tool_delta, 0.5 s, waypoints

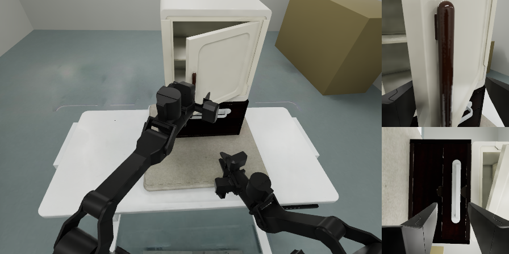R 131 600 437, -44 4 90, -2 -100 3, 34. L 34 386 537, 44 0 90, 90 1 -44, 69. Camera 778, 2 71 70, 100 -3 0

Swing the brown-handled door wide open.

R502498494501500501502 L500524487500500499493
